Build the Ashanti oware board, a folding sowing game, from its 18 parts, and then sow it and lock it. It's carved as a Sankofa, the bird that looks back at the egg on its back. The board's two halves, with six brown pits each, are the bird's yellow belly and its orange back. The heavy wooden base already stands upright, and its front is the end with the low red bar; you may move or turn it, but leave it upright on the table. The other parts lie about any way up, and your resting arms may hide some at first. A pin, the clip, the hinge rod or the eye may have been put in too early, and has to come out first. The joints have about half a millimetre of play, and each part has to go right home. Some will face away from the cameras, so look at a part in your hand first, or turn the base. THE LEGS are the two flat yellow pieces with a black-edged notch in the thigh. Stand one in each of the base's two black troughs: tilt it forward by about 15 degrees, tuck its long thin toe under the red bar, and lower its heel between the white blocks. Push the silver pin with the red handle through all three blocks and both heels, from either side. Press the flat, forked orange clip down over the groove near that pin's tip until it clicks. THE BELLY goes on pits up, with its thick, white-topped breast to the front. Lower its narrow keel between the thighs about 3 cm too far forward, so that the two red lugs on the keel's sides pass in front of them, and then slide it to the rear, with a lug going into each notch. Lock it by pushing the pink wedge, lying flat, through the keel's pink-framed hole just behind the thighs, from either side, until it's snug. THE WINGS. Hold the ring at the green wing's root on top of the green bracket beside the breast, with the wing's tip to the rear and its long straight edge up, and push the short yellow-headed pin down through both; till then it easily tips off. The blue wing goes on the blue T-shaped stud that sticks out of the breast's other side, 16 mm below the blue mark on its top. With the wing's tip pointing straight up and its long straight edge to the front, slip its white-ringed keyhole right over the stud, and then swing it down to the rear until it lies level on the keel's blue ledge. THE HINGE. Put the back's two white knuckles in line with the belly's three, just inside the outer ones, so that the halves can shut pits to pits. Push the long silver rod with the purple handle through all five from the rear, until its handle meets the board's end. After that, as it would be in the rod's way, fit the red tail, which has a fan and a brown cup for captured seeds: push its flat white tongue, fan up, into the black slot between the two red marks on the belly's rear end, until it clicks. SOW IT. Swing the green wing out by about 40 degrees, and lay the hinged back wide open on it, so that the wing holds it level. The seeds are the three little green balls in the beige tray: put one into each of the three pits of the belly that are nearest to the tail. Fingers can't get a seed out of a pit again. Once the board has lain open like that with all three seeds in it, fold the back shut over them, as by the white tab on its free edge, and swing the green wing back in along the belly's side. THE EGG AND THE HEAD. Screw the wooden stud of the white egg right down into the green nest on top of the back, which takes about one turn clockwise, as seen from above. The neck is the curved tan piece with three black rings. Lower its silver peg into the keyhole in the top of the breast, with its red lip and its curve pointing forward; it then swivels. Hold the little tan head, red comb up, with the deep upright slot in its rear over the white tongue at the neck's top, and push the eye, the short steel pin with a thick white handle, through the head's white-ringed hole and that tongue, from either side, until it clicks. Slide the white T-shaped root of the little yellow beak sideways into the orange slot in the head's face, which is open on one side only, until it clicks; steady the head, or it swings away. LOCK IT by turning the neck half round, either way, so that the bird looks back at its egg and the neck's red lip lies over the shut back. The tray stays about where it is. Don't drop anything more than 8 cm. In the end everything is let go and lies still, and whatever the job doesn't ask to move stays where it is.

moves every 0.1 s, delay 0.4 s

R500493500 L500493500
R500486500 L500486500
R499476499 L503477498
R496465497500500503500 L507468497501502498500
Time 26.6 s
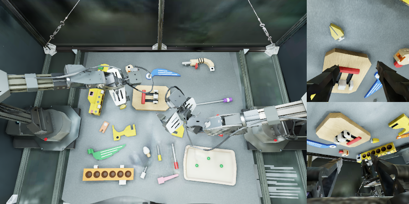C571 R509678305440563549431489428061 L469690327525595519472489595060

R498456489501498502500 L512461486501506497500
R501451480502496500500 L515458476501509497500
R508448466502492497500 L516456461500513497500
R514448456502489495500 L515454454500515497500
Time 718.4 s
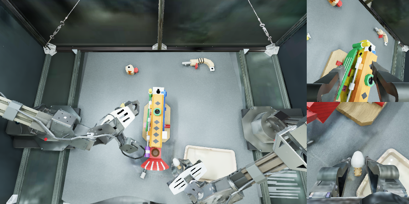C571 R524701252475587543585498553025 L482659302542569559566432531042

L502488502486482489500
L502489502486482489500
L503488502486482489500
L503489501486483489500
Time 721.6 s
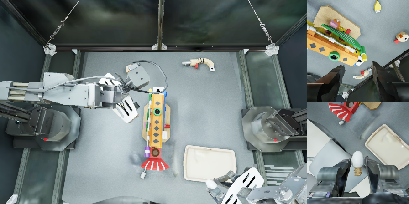C571 R542642237467595499577527558025 L482647302529592528440495580042

R497495517504500502490 L506493502496493496500
R495500516505501502490 L506494501496493497500
R495501516506501502490 L506493502496494497500
R495503514505501501490 L506495501496495497500
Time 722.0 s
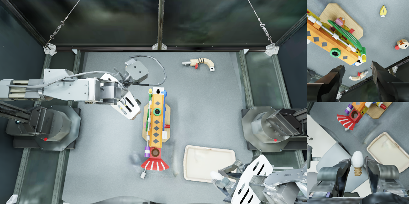C571 R542632245459591499572533560025 L482646301529593524431503572042

R495504511504501501490 L506495502497495497500
R495505509504501500490 L506495502498496498500
R495505507503501500490 L506495502498497498500
R496506506503501500490 L506496502498497498500
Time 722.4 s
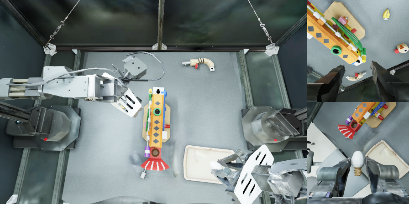C571 R541630251455589504572533562025 L482645301529593521427508567042

R496506506503501500490 L505496502498496498500
R496506505503500500490 L505496502498497497500
R497506503 L505496502499498498500
R497507501 L505496503
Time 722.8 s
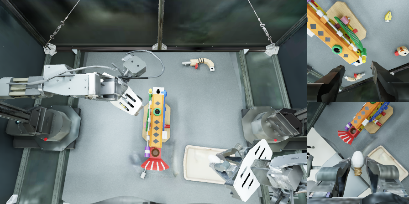C571 R540629254453588507572533562025 L483645301529594520425509565042

R497508500 L504496503
R497508499 L505496502
R497509498 L504498501
R498508497 L503498501
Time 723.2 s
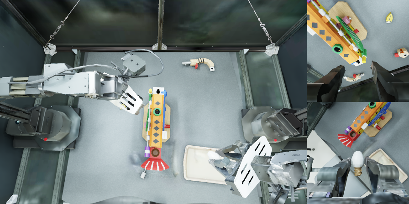C571 R540628256452587509571533562025 L483644301529594519424511564042

R498508498 L502499501
R498506498
R499503499
hold
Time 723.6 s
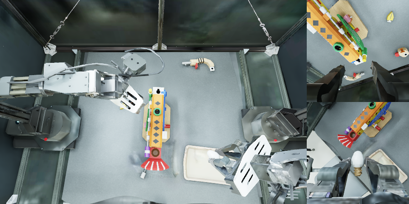C571 R539629256452587509571533562025 L484644301530593520423512563042

hold
hold
hold
R495499514505502502490 L501498500497495499500
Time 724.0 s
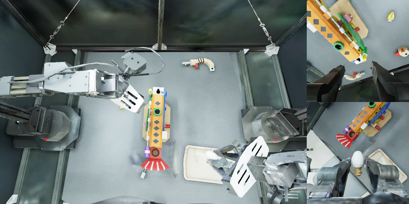C571 R539630256453588509571532563025 L484643302530593520423512563042

R490497528510503504490 L502496499493491498500
R487496537513504506490 L502495500492489497500
R486495541515505506490 L502495500491488497500
R485494542515505506490 L502495499490487498500
R487494537514504506490 L502494499491488498500
R486496538515504505490 L502494500491488498500
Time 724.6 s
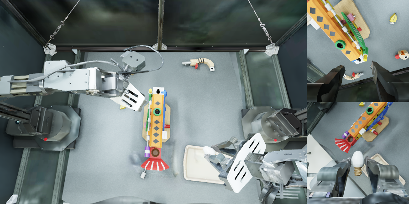C571 R536630262451585518572528563025 L485642301531594517418517555042

R485497540517505505490 L502494499490487498500
R487498535515504504490 L502495499491488499500
R487498535516504503490 L502494499491488499500
R485498538517504503490 L503495499490487499500
